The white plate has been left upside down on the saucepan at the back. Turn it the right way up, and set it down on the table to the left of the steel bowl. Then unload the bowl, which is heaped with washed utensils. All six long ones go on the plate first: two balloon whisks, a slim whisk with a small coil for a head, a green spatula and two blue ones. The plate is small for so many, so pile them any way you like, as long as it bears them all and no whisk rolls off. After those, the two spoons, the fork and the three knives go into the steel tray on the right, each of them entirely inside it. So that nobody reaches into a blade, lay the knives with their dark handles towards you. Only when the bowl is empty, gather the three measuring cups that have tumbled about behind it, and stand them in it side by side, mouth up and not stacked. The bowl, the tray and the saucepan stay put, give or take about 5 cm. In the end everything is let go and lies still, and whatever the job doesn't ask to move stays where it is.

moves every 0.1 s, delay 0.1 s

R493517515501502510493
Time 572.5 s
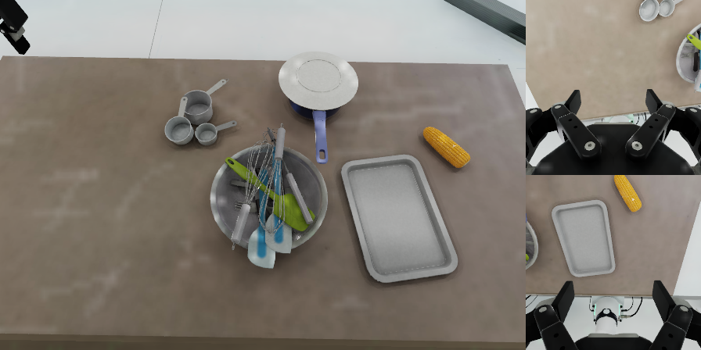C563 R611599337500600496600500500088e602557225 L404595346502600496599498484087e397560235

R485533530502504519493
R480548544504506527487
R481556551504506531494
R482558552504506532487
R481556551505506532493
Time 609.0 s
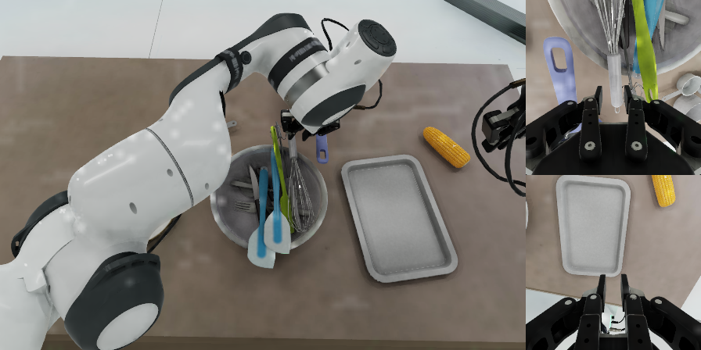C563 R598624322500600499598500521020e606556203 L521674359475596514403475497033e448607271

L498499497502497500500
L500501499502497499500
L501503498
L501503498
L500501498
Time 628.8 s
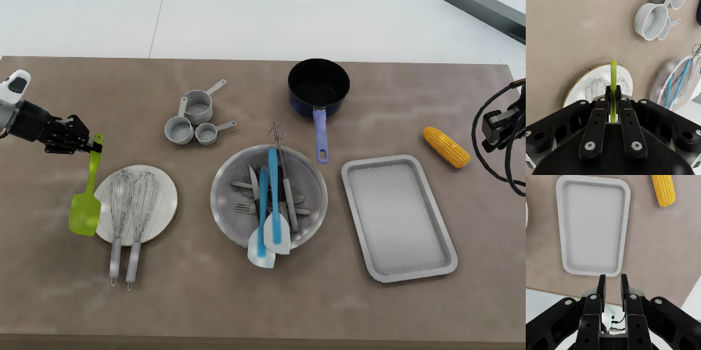C563 R598624322500600499598500521020e606556203 L403676349566575498574435515009e385565248

L499505495499503499491
L503497497500503500491
L503495496500503500491
L503495495500503500491
L503496494
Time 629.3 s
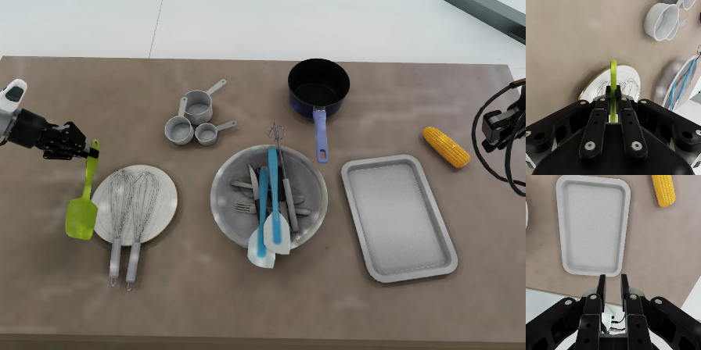C563 R598624322500600499598500521020e606556203 L402678349567574497574434515009e383567251

L502497494
L501497495
L500498496
L499498497
L499499497
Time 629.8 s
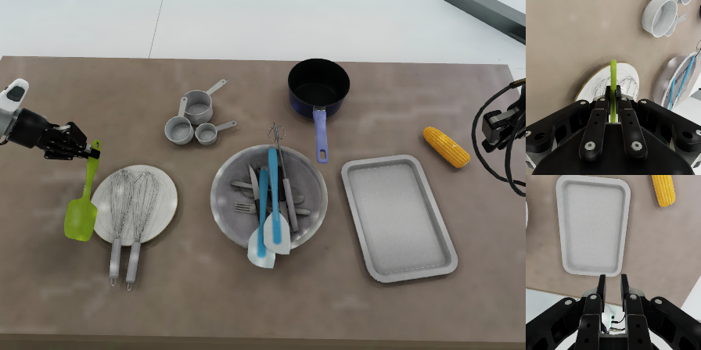C563 R598624322500600499598500521020e606556203 L403677348567574496574434514009e383567251

L499500498
hold
hold
hold
hold
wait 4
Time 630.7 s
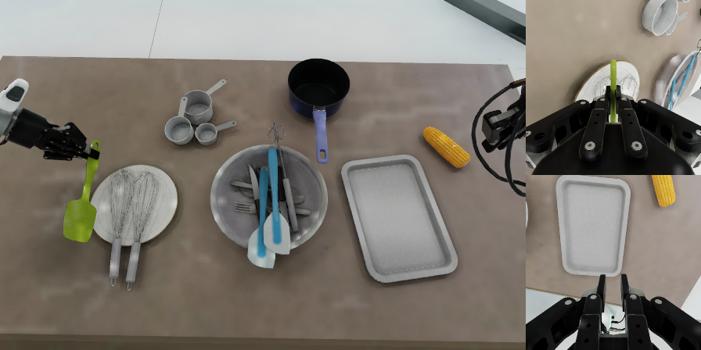C563 R598624322500600499598500521020e606556203 L403677348567574495574434514009e383567251

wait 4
L500515500502500501491
L500531500505500501491
L500538500505500501491
L503539502504500500491
L505532506503500498491
L506526510503499498491
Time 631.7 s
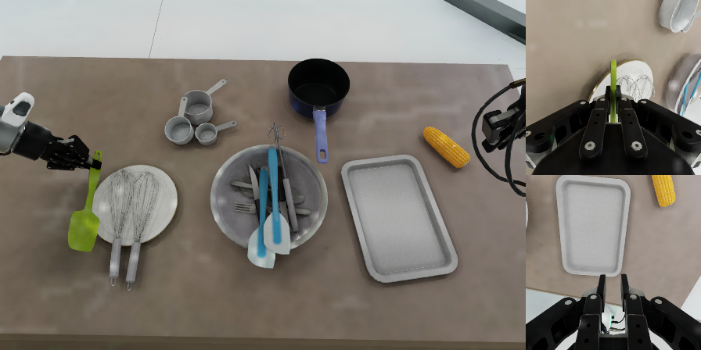C563 R598624322500600499598500521020e606556203 L401687345565576497576436512009e382567251

L505522512503499497491
L505520512503499497491
L506515511503499497491
L506511512503499497491
L506507512502499497514
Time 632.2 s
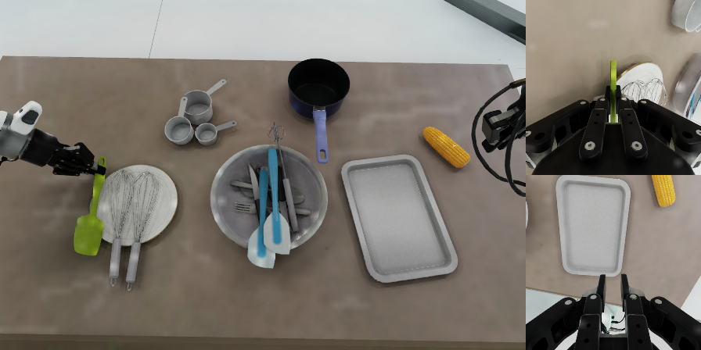C563 R598624322500600499598500521020e606556203 L401692345565576496576436511009e381569254

L506505512502498497514
L505505512502498497514
L505505512502498497500
L505505511502499498500
L503504509
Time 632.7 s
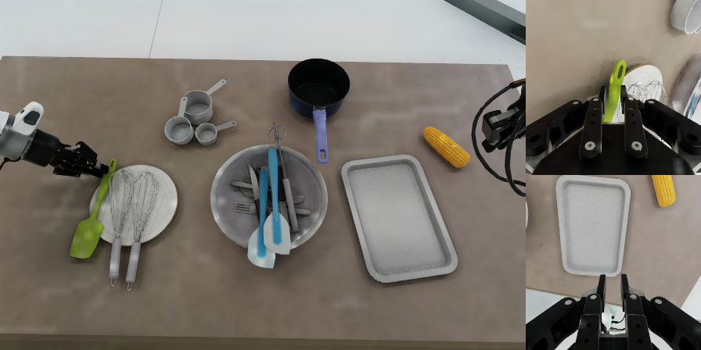C563 R598624322500600499598500521020e606556203 L402693346565576498575435511023e381569255

L501502507
L500500504
L499499502
hold
hold
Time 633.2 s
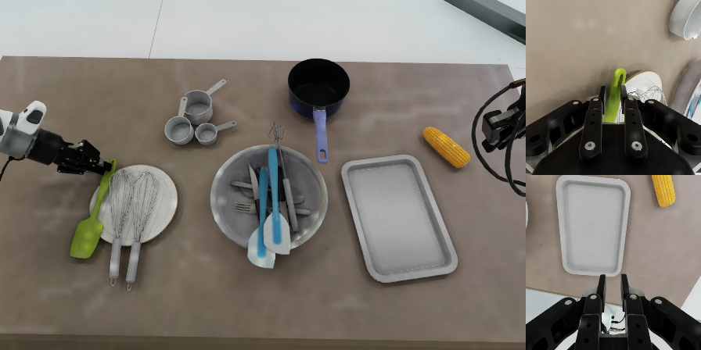C563 R598624322500600499598500521020e606556203 L402693348566575499575434511023e380570256

L493489498
L485479498
L487462497504506507500
L491447494507512515500
L501434490510520526500
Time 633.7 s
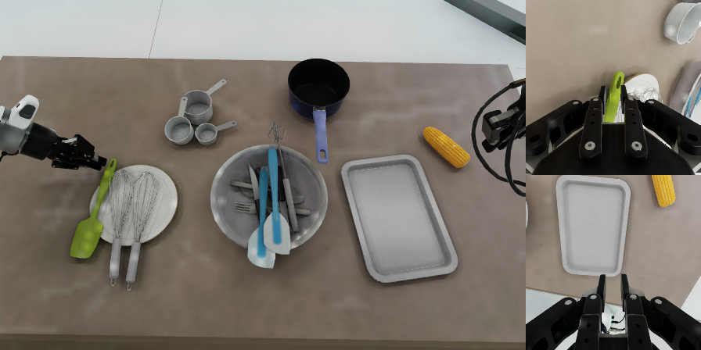C563 R598624322500600499598500521020e606556203 L399687351564577501576436506023e383568253

L510426486512524534500
L522433483512529533500
L527446480512530531500
L532468477510535525500
L534485477508539520500
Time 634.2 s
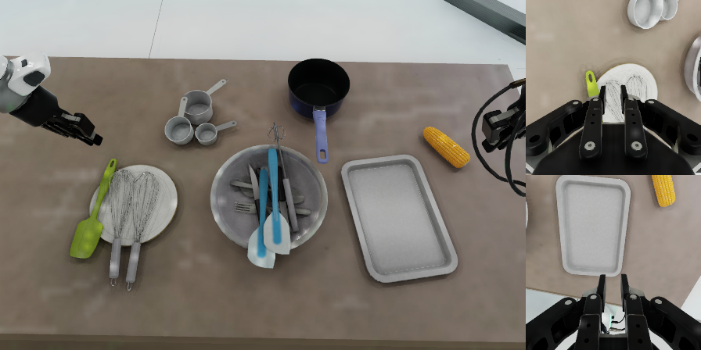C563 R598624322500600499598500521020e606556203 L410663351536593500587467464023e395561240

L537497479507543516505
L539503481506545515505
L541504483506546515505
L543502485507546515500
L544500488507546514500
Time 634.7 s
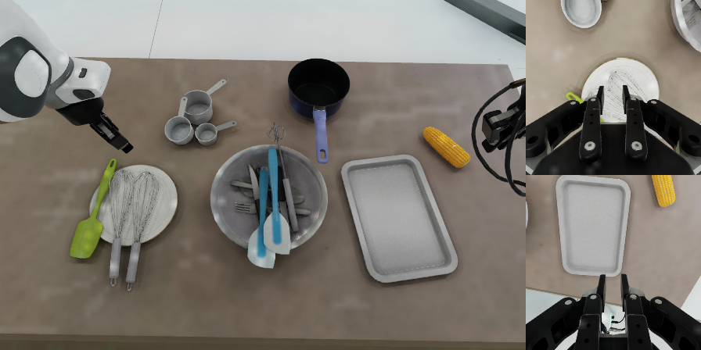C563 R598624322500600499598500521020e606556203 L430663345521598494556483419029e401560235

L544499491508546514500
L544499494509546514500
L544500496509547514500
L546501498508547511500
L547501499507547509500
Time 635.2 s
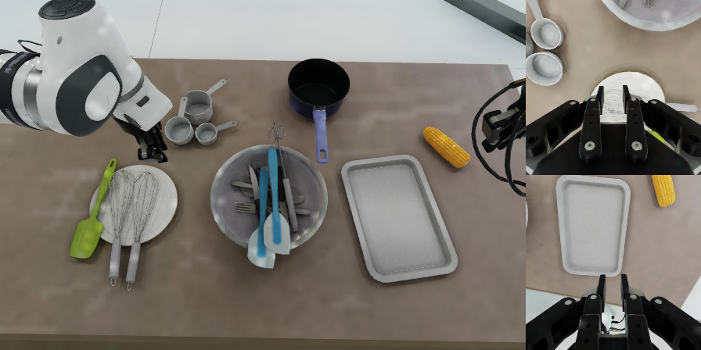C563 R598624322500600499598500521020e606556203 L451662339506600496500496400029e405560235

L548502501505547506500
L549502502504547505500
L550502503503548504500
L551502503502548503500
L552502503502548503500
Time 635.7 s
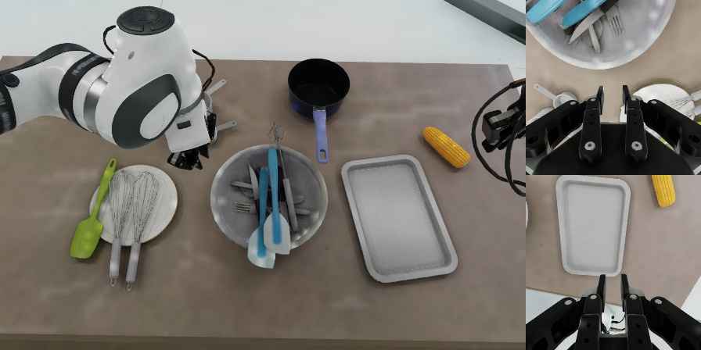C563 R598624322500600499598500521020e606556203 L473662336503600499442501418029e407562240

L552502502502547503500
L552501501502547504505
L552500501501547504505
L549504501501548504506
L546508503502548503500
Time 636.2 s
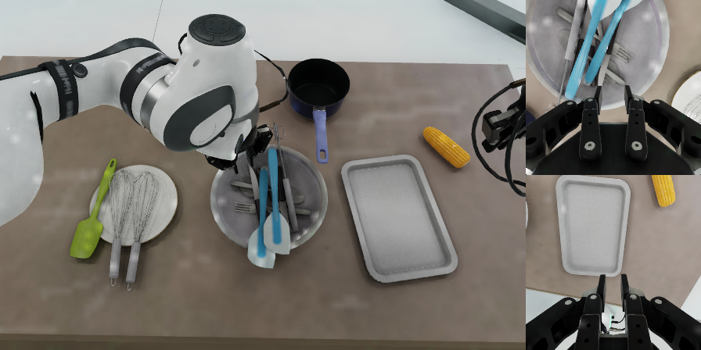C563 R598624322500600499598500521020e606556203 L495663333503600499405502468034e411567250

L537519504502534503500
L529528505501520503500
L519537506501509503500
L513541507502505503500
L506530510503502502500
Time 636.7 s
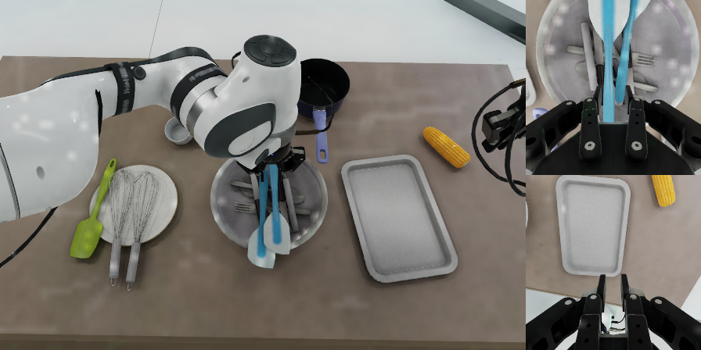C563 R598624322500600499598500521020e606556203 L507674330502600496400502497035e415573260

L502516510504500502500
L499503510505499502500
L497496510505499503500
L497494510506499503500
L496495509505499503500
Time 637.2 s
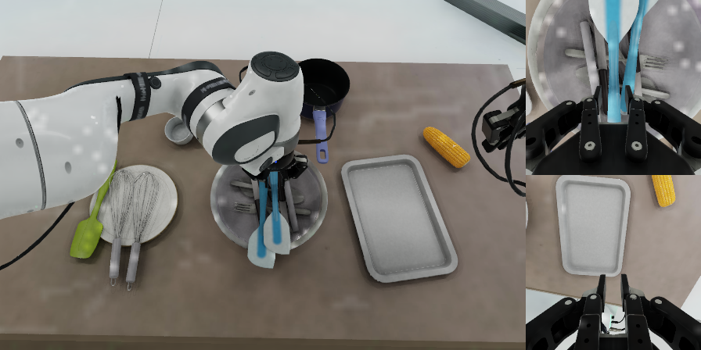C563 R598624322500600499598500521020e606556203 L508678331502600496400502499035e416576264

L497497506504499503500
L497498503503499502500
L498499501
L498499499
L498499499
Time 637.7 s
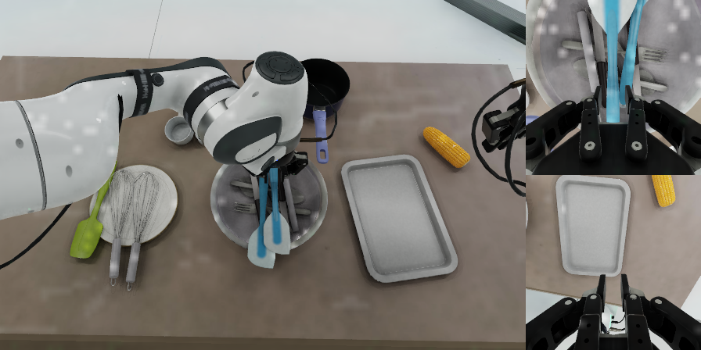C563 R598624322500600499598500521020e606556203 L508678333500600500400500498035e416576264

L498499499
L498499499
L498499499
L498499499
L498499499
L498499499
L498500499
L498500498
L498501498
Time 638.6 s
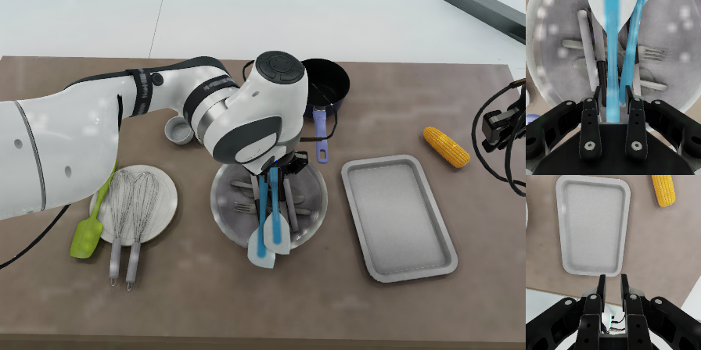C563 R598624322500600499598500521020e606556203 L508677333500600500400500498035e416576263

L499501498e497501503
hold
hold
hold
hold
hold
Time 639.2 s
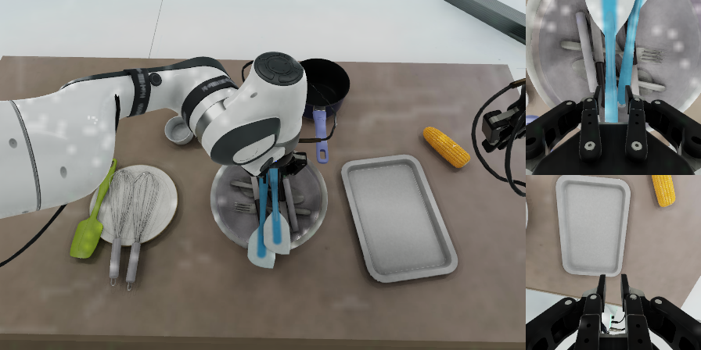C563 R598624322500600499598500521020e606556203 L507677333500600500400500498035e415576264

L502501501
L502501501
L502501501
L502501501
L503507503
L505512505
L506515505
L507516505
L507514505
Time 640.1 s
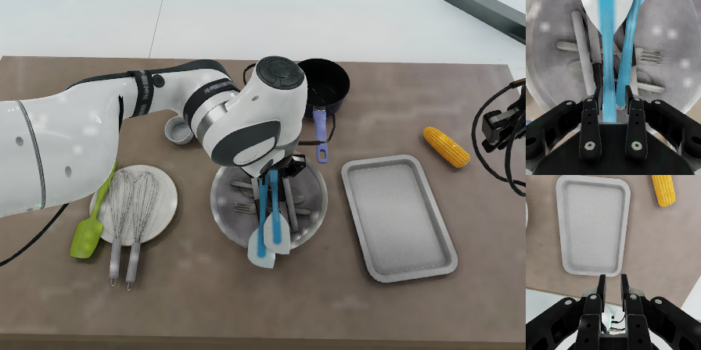C563 R598624322500600499598500521020e606556203 L506681333498600499400498498035e415577265

L508513505
L508512505
L507512505
L506509504
L505506503
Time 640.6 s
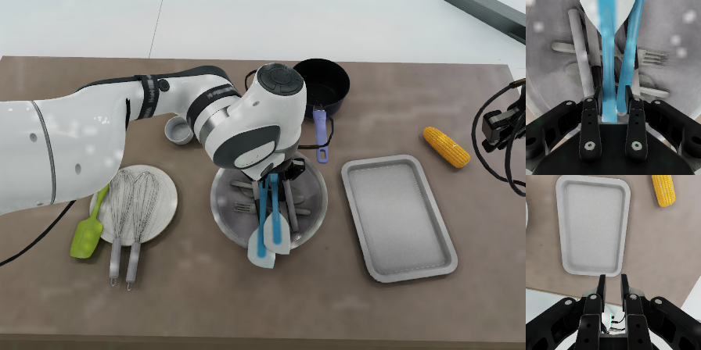C563 R598624322500600499598500521020e606556203 L507685333499600498400499498035e415579267

L505504503
L504503503
L504503503502500499465
L504503503501500499465
L503503502501500499468
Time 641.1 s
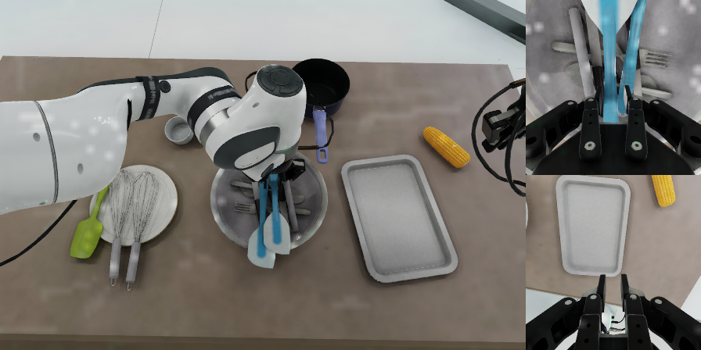C563 R598624322500600499598500521020e606556203 L507685333499600499400499498019e415579268

L502502501501500499481
L502502501501500499481
L501502501501500499481
L501502501
hold
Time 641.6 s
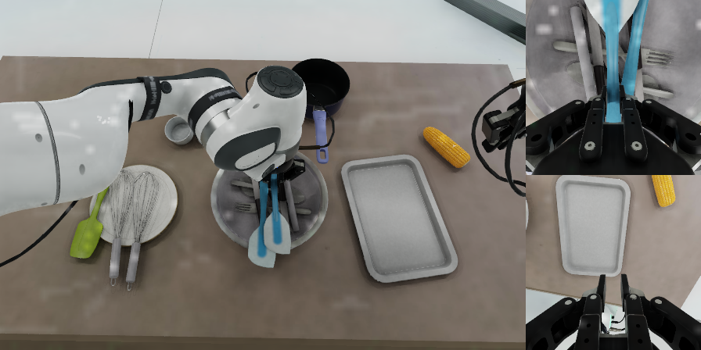C563 R598624322500600499598500521020e606556203 L508685334500600499400500498019e416579268

hold
hold
L499491500
L499480499
L498460499499500500490
L498440499
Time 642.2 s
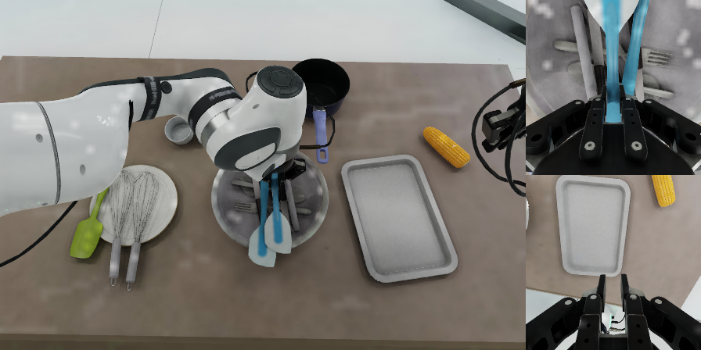C563 R598624322500600499598500521020e606556203 L508684335501600501400501498019e416578266

L492427495
L486421490497501500490
L479437486496490500490
L473455484496478500490
L469475481496466499490
